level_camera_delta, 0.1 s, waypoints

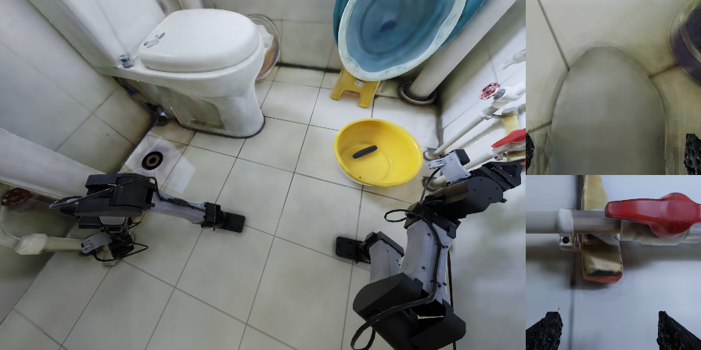R 565 452 197, 91 -6 42, -6 -100 -1, 60. L -681 702 34, -53 70 -48, -69 -2 73, 93. Camera 734, -9 90 43, 99 10 0

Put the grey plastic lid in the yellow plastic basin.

R500499500500500499499 L500516501500500496501
